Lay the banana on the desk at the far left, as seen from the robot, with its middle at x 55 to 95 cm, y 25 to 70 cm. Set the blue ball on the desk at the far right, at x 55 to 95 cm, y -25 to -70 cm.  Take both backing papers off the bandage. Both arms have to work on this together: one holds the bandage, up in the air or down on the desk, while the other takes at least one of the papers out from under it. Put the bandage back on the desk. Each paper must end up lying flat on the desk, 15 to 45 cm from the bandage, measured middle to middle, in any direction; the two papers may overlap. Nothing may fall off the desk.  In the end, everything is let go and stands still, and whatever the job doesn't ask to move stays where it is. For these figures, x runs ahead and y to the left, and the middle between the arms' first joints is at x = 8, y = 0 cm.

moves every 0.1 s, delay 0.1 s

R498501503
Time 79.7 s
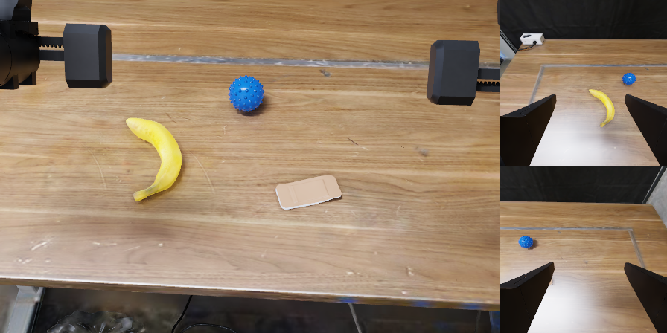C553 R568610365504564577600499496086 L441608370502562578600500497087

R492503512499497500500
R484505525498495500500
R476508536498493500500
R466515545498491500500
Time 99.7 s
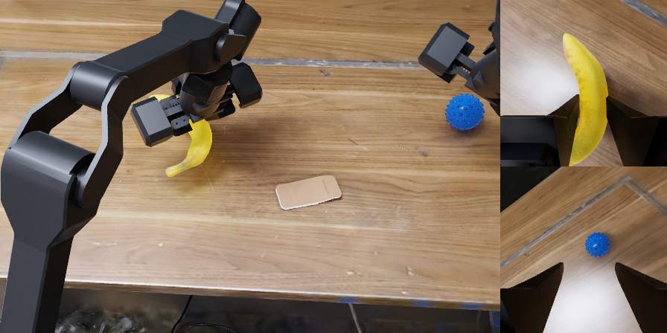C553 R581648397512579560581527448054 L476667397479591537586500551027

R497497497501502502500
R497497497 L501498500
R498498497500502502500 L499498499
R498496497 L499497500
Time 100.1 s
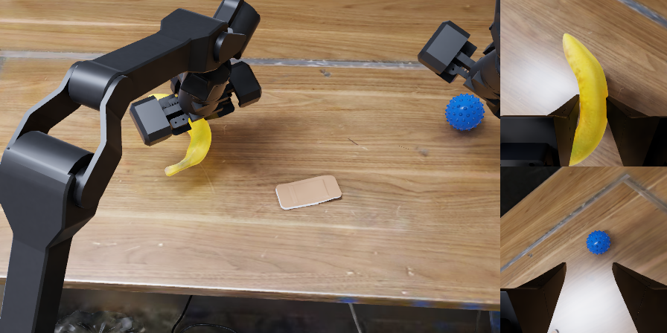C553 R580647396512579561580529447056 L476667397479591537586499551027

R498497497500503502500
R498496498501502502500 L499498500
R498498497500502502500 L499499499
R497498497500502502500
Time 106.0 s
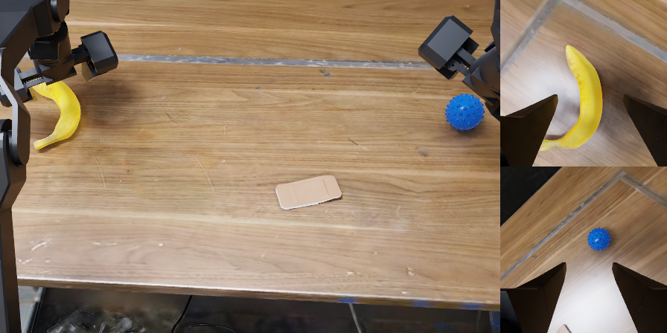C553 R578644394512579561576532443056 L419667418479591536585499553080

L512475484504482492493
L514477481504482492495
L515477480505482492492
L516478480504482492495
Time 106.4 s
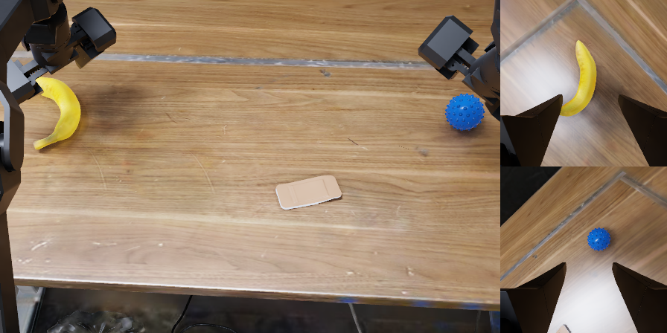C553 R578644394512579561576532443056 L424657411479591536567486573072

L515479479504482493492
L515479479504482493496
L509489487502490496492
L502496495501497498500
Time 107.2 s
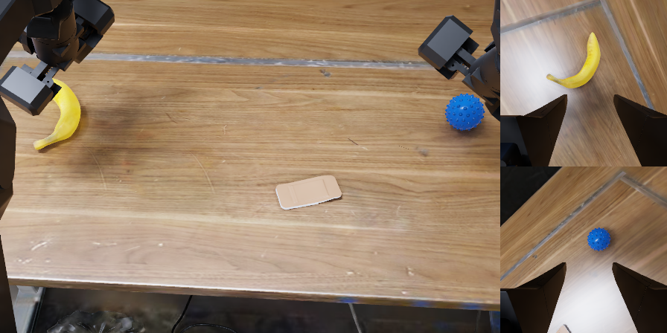C553 R579644394512579561576532443056 L429649404479591537549477584058

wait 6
L503501501
L510502501500498498500
L519507501500497495500
L528509500500495492500
L538512499500494490500
L546513498500492488500
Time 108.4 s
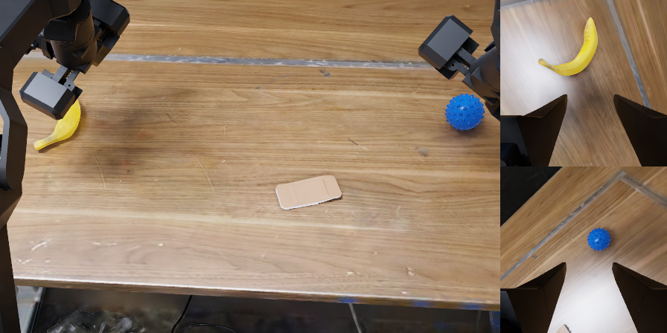C553 R579644394512579561576532443056 L440652403486592535541473587058

L551516495499491486500
L556517492498490485500
L558517488497489485500
L561517484495489485500
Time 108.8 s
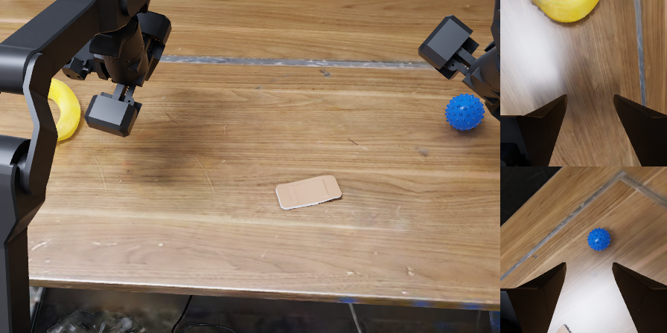C553 R579644394512579561576532443056 L462658399499595532522469592058

L560518481494488485500
L560517477492488485500
L557517474491488487500
L554516472490488488500
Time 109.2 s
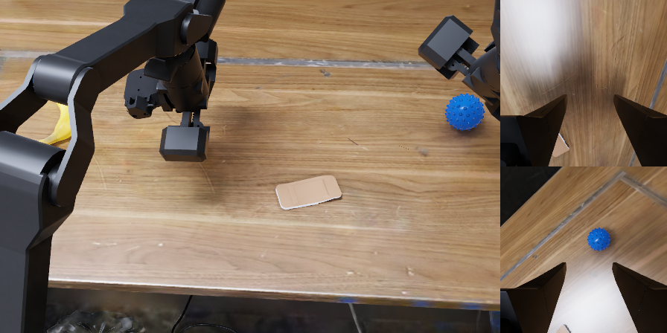C553 R579644394512579561576532443056 L485665390512597523501477597058

L549515471490488490500
L544514471490489491500
L538512473491490493500
L532511475491491494500
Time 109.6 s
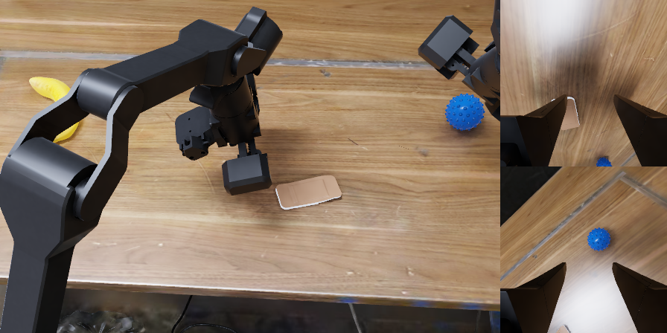C553 R579644394512579561576532443056 L503670378521597513483491598058

L526508479493493495500
L517506484495495497500
L510503491497497499500
L503501496
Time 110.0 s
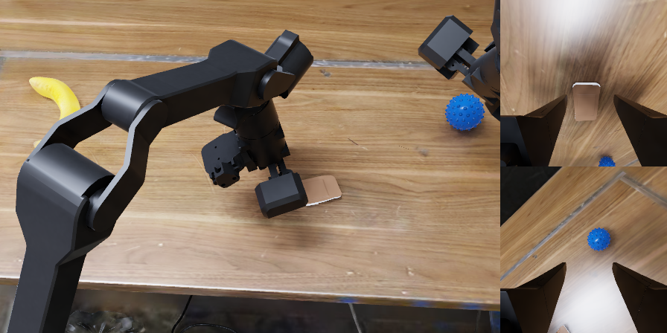C553 R579644394512579561576532443056 L511673371524597508475498597058

hold
hold
hold
hold
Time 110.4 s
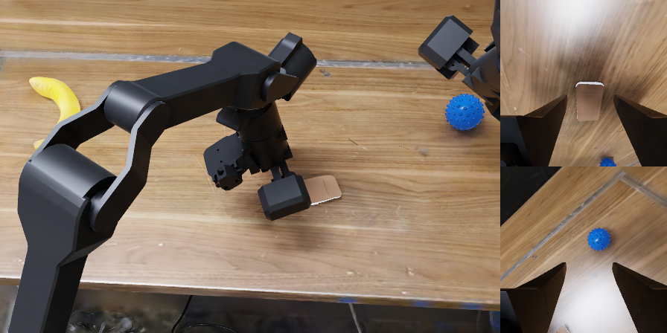C553 R579644394512579561576532443056 L511673371523597507475499597058

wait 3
R496504499499501502500
R487510499496501506500
R474520499491503512500
R462529497486505518500
R454535492481507521500
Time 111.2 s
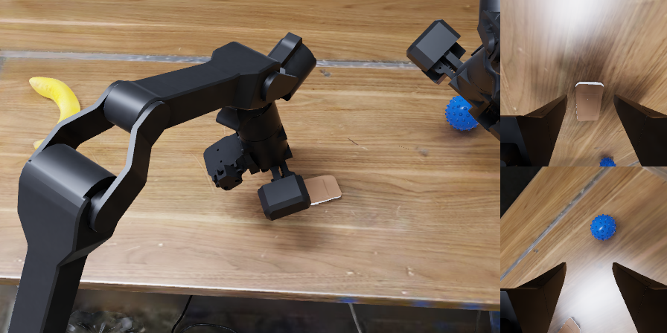C553 R570651394503586551568536436056 L511673371523597507475499597058

R449536486477509522500
R447535482475511521500
R448535477473513519500
R450530474472514516500
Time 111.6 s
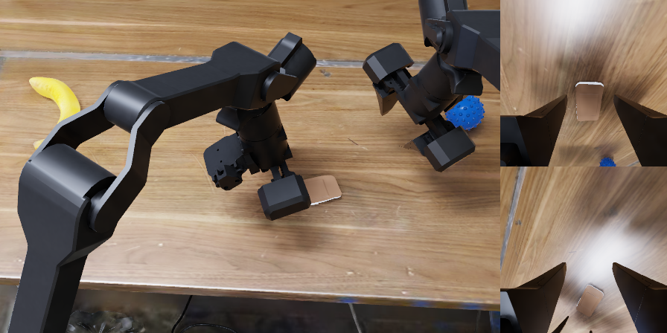C553 R549665387482596522546528416056 L511673371523597507475499597058

R456524474473514512500
R464518477477512508500
R474514482482510505500
R485508489489506502500
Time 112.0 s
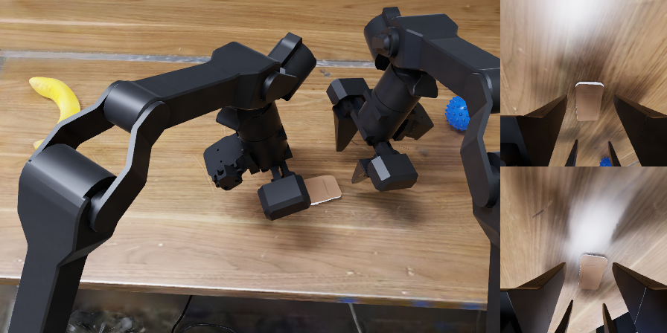C553 R534673378471596495528504404056 L511673371523597507475499597058

R494503495495503501500
hold
hold
hold
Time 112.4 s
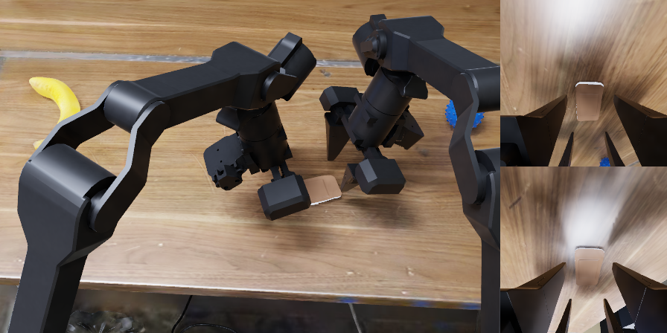C553 R532674377470595492525500403056 L511673371523597507475499597058

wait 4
R499502500 L502501501
R498503499 L503502501
R498504499 L503503501
R498503499 L503503501
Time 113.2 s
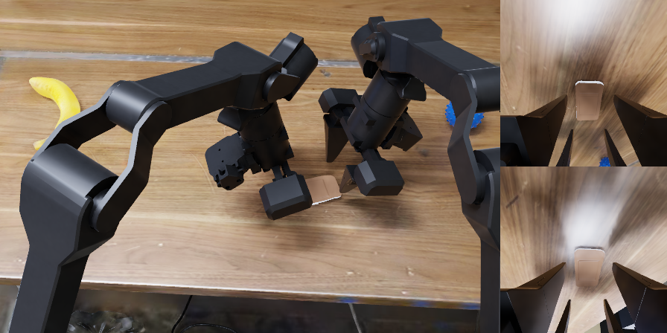C553 R532675376470595492525500403056 L512673371524597507475499597058

R498503500500501500500 L502504501
R498504500 L503505501
R499504499 L503505501
R500504499500501500500 L502504501
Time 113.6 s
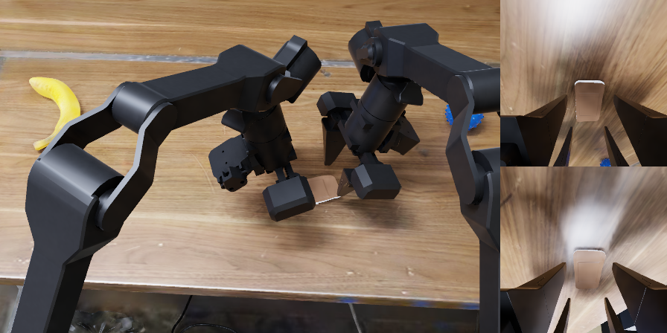C553 R531677376470595492525500403056 L513675371524597507475499597058

R500503500 L501505500
R499504500 L501505500
R499504500 L501505500
R499504500 L501505500
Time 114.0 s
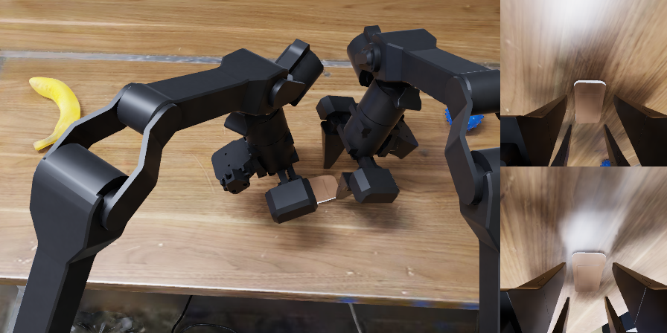C553 R531678376470595492524500403056 L513676372524597507475499597058

R500503500 L500504500
R500503500
R500502501
R501503501
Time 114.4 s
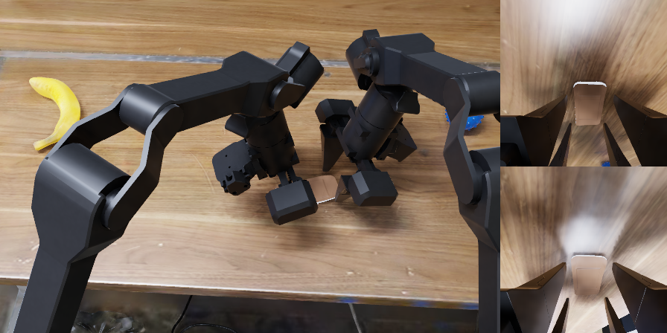C553 R531680376470595492524500403056 L513677372524597507475499597058

R500503500
R500503500
R500503501
R500503500
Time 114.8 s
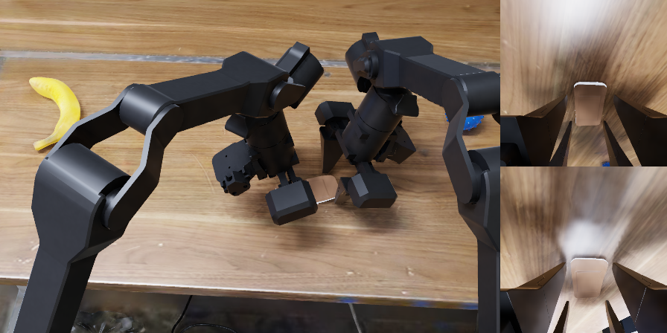C553 R531681376470595492524500403056 L513677372524597507475499597058

R500503500
R499502500
R500502500
R500500500 L500500500
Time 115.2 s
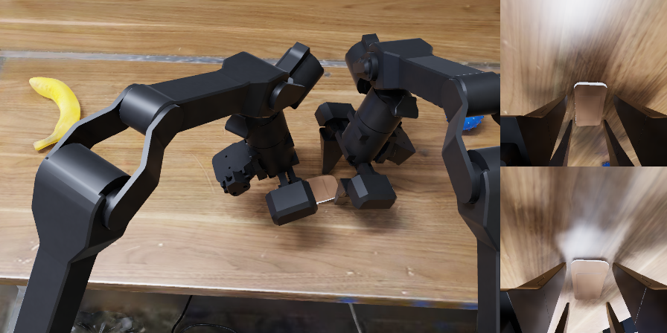C553 R531681376470595493524500403056 L513677371524597507475499597058

R500500500
R500500500
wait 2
L500501501
L500502501500499499500
L500502501
L500504500
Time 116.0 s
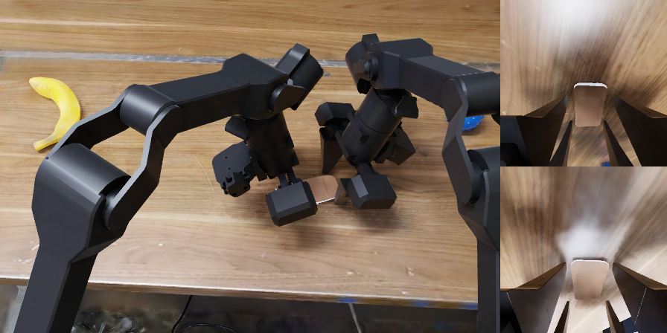C553 R531681376470595493524500403056 L513678372524597508474499597058

L500503500
L500504500
L499503500
L499504500
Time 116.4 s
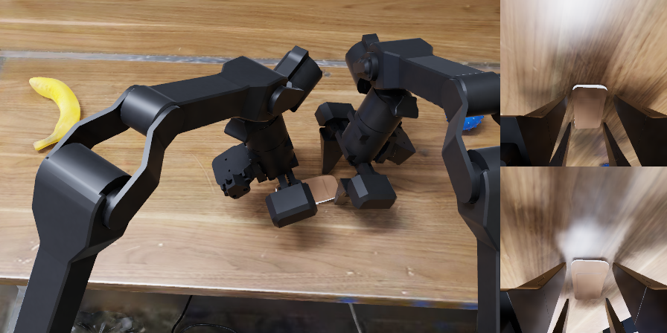C553 R531681376470595493524500403056 L513679372524597508474499597058

L500503500
L500503500
L500504500
L500505500
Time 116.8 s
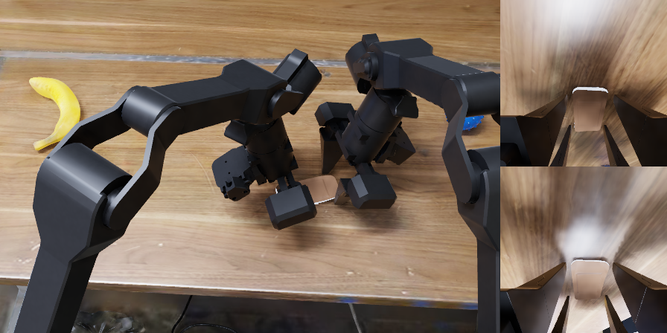C553 R531681376470595493524500403056 L513680372524597508474499597058

L500503500
L500503500
L500504500
L500500500
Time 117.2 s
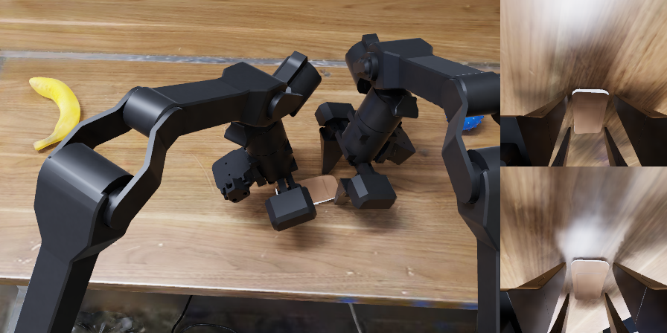C553 R531681376470595493524500403056 L513681372524597508474499597058

L500500500
L501500499
hold
hold
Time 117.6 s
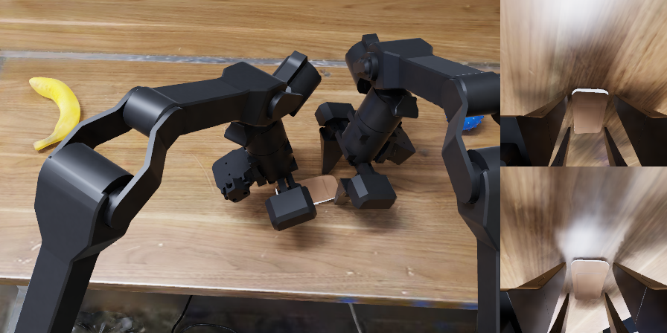C553 R531681376470595493524500403056 L513681372524597508474499597058

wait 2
R500499499500500500495 L500499499500501500495
R500499500500501500495 L500497499500501500495
R500499500 L500497498
R500499500500500500495 L501497500500501501496
R501499501500500500495 L501499500500501500494
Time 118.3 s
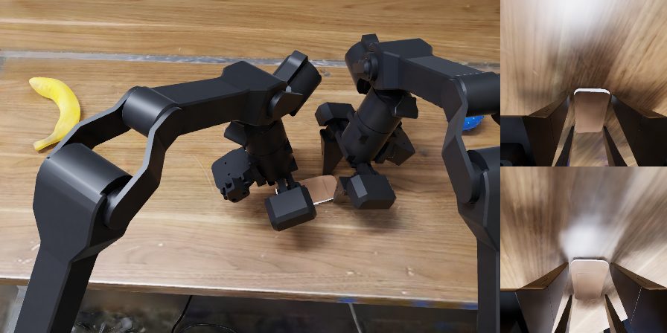C553 R531681376470595493523500403048 L514680371524597507475499597049

R501499501501500500495
R500499501501500500495
R500499501501500500495
R500499500500500500495
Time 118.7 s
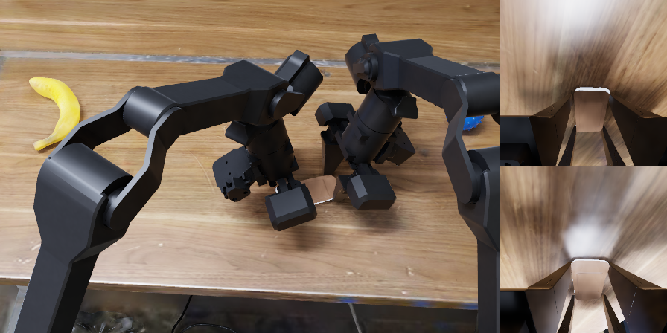C553 R531681376470595493523500403042 L514680371524597507475499597047

R500499500500500500495
R500499501500500500495
R500499501500500500509 L500500501500499500495
L500500501500500500495
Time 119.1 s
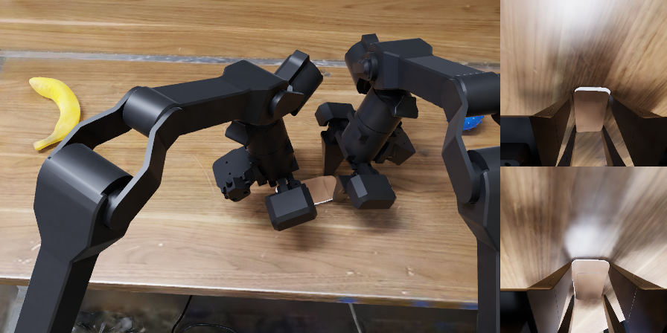C553 R531681376470595493523500403042 L514680371524597507475499597045

L500500501500500500492
L500500500500500500492
L500500500500500500495
L500499499500500500492
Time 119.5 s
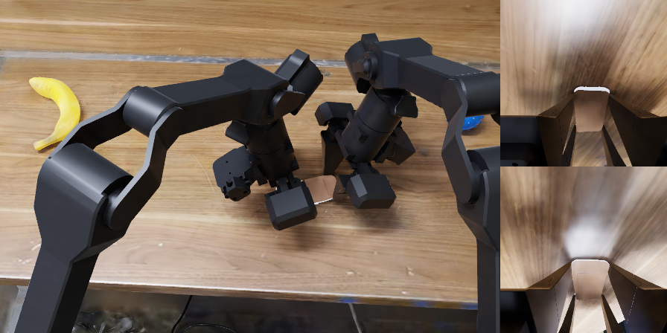C553 R531681376470595493523500403042 L514680371524597507475499597041

L500500499500500500495
L500500499500500500495
L499500500500500501506
hold
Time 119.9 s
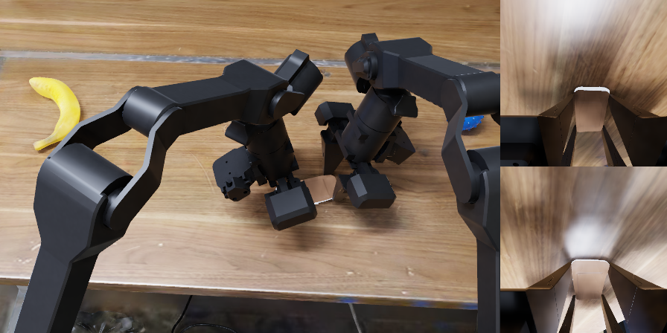C553 R531681376470595493523500403042 L514680371524597507475499597040

hold
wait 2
R504500501
R508500502
R512500503
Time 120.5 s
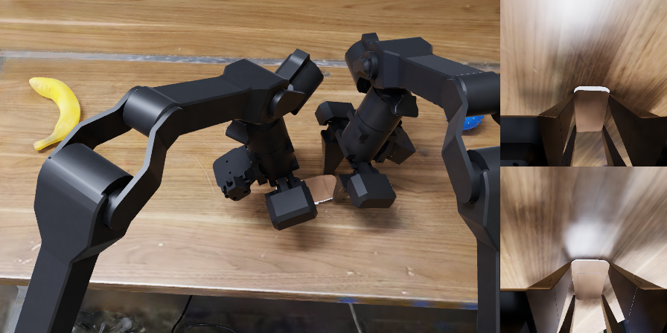C553 R531681376469595492523500403042 L514680371524597508476499597041

R515500505
R516500504
R519500505 L498501500
R520501506 L497502500
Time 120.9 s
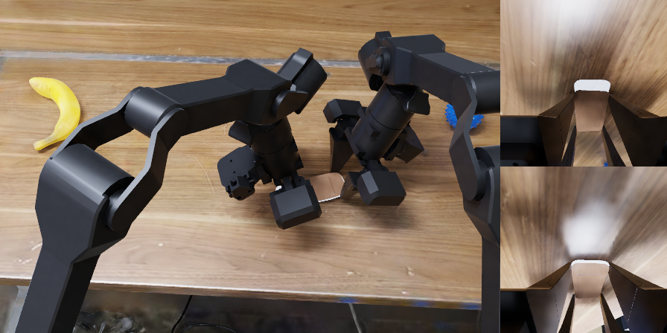C553 R535680377467594491524500403043 L516679372527596508476498597041

R515501506 L496501500
R516502503 L495502500
R512500500
R513500498
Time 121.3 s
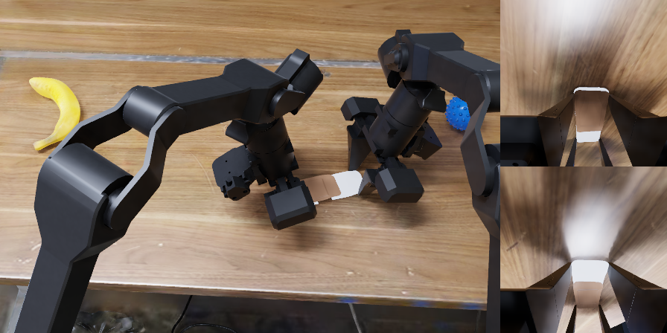C553 R542681378470595493523500403043 L513680371523597507475499597041

R515500498
R513499499
R512500497
R513500496
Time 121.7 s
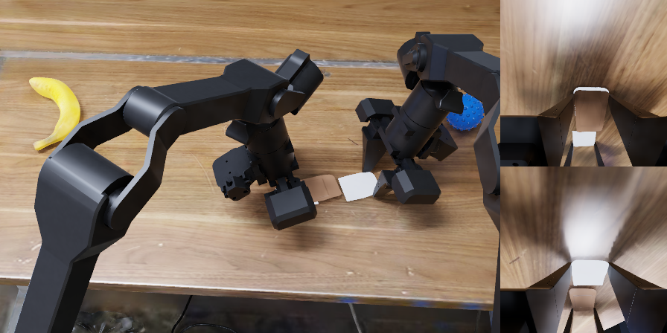C553 R547681377470595492523500403043 L513680371523597507475499597041

R514500495
R514500495
R513500495500500499500
R509499498
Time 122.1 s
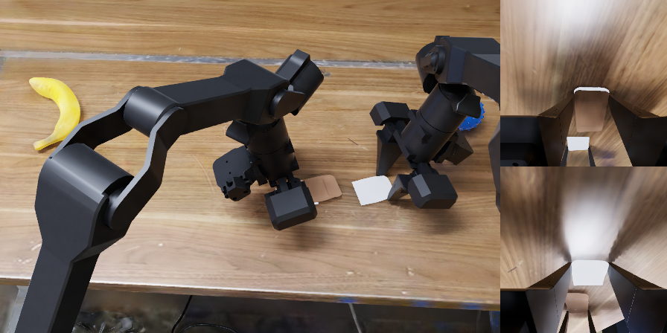C553 R553681375470595492523499403043 L514680371523597507475499597041

R506499501
R502499501501500500516
R500501500500500500516
R500501499500500500508
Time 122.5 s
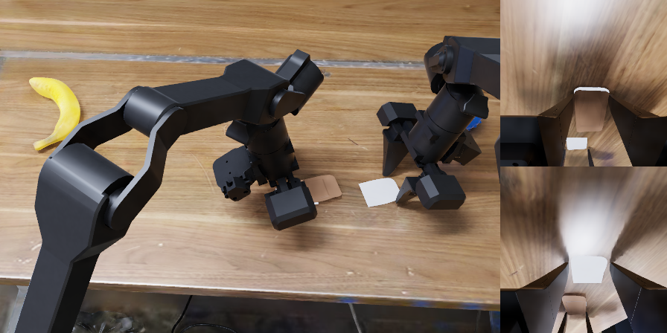C553 R554681375471595493523500403061 L514680371523597507475499597041

hold
hold
hold
hold
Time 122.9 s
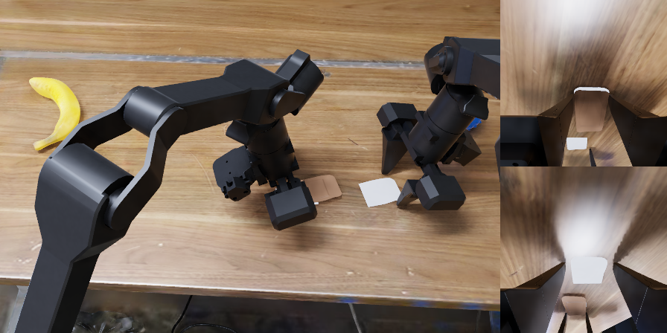C553 R554681375471595493523500403058 L514680371523597507475499597041

R501488499 L497492499
R503475499 L494485498
R505468500500500500506 L489482499
R507470501500500500506 L487483499
R507479499499500500507 L489487499
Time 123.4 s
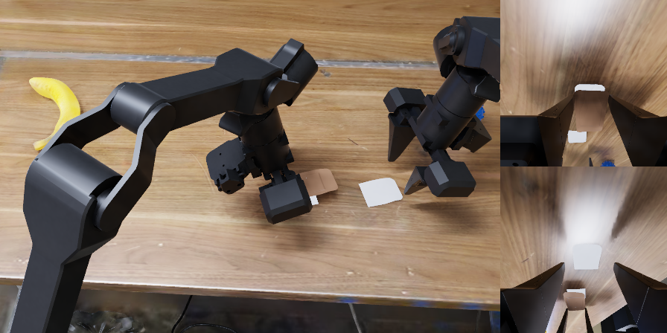C553 R556670375470595493523500403064 L510674371523597507475499597041

R506486500 L492492499
R504490500 L494495499
R504491500 L496495499
R503492500 L496496500
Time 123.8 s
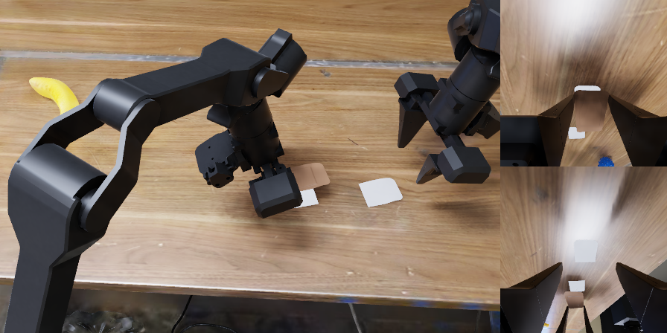C553 R558665375471595493523500403066 L508671371523597507475499597041

R502493500 L496496500
R502494501 L497497499
R503494501 L497496499
R503496500 L497497499
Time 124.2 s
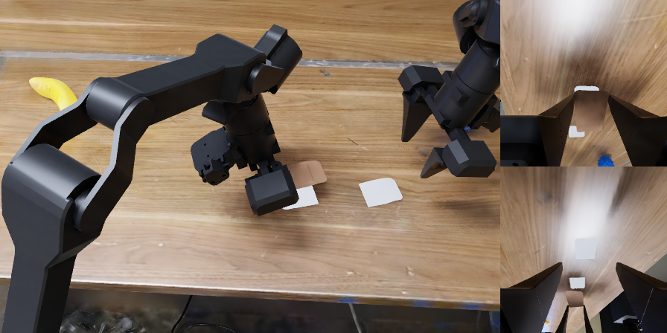C553 R559662376471595493523500403066 L506670371523597507475499597041

R502496500 L497498500
R502496500 L498497500
R502496500 L498497500
R502496500 L498497500
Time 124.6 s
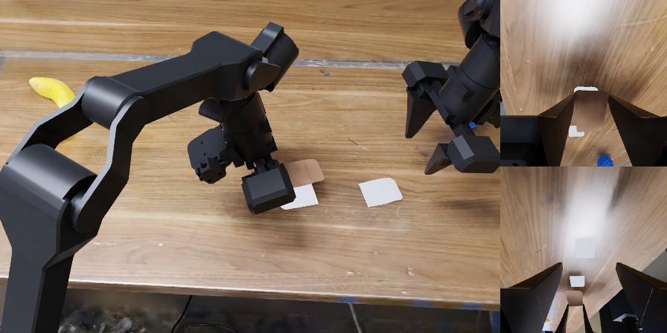C553 R560660376470595493523500403066 L505669371523597507475499597041

R502496500 L498497499
R502496500 L497498500
R503496500 L497497500
R502496501 L497497500
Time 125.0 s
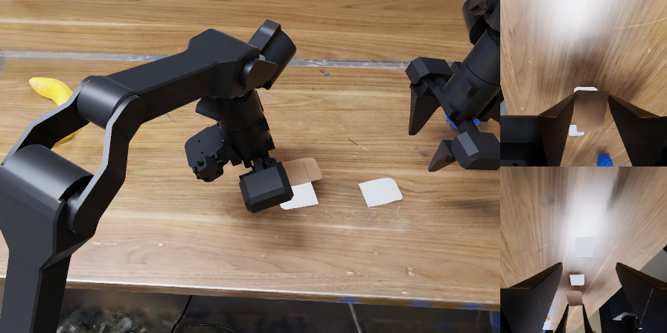C553 R561658376470595493523500403066 L504668371524597507475499597041

R502496501 L498498499
R502497500 L498498500
R502497500 L498498500
R502498501 L499498500
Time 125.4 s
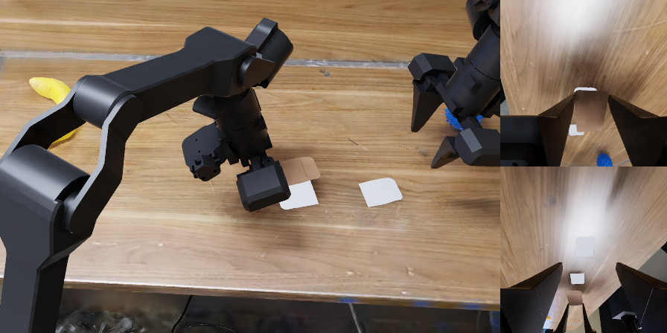C553 R561657376470595493523500403066 L504667370523597507475499597041

hold
hold
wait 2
L489502502
L464507505
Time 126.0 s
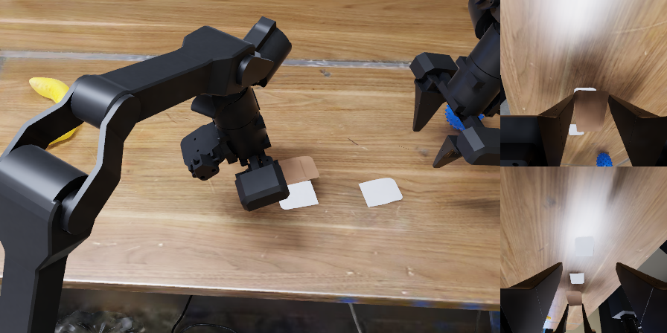C553 R562657376470595493523500403066 L502667370524597507475499597041

L433514505500499501500
L415519499
L414521490
L429518485
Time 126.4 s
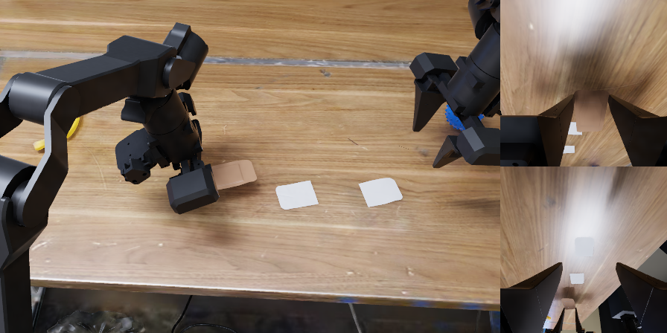C553 R562657376470595493523499403066 L472674371523597507474499597041

L456512486
L483505493
L497501499
hold
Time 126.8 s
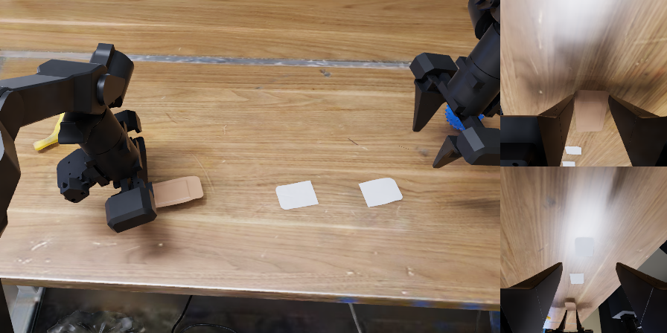C553 R562657376470595493523499403066 L461677368524597507475499597041

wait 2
L501506500
L500511500
L500511500
L499507500
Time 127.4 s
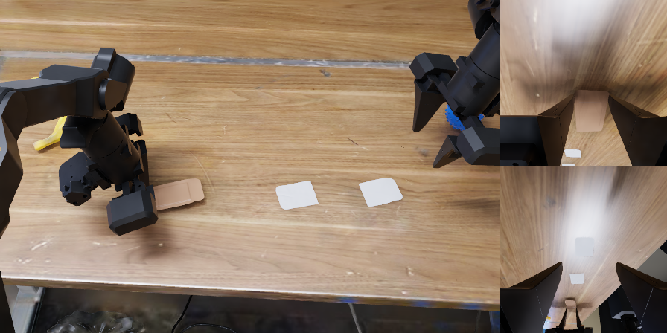C553 R562657376470595493523500403066 L461680368524597507475499597041

L500503500
L500502500
L501502500500500501519
L500501500500500501519
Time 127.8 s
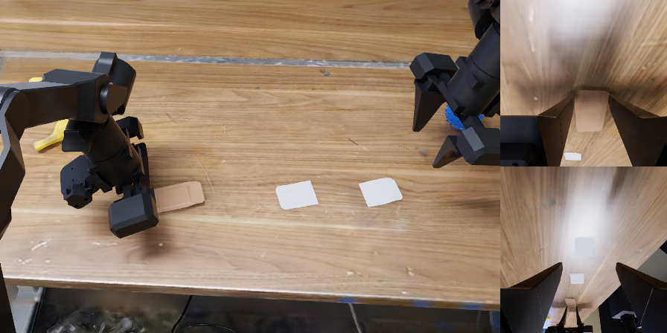C553 R562657376470595493523500403066 L461680368524597507475499597048

L500500500500500500512
hold
hold
hold
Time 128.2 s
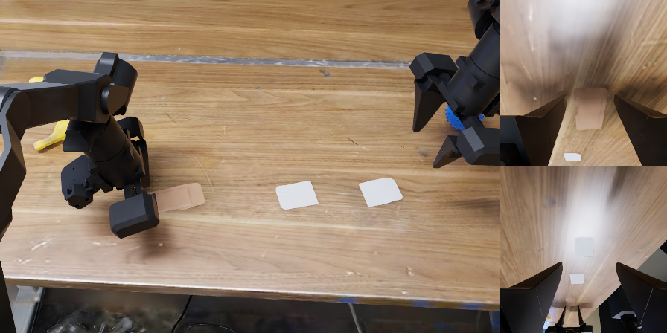C553 R562657376470595493523500403066 L461681368523597507475499597059

hold
L498487499
L497474498
L495466499501500500505
L492467497500500500505
L489468497500500500506
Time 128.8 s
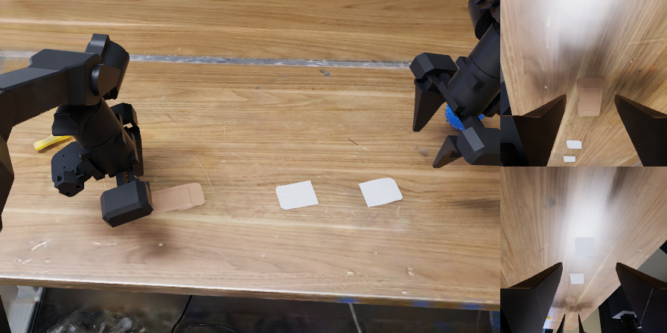C553 R562657376470595493523500403066 L459669367523597507475499597064

L488469496
L486470496501500501505
L485470495
L490482497
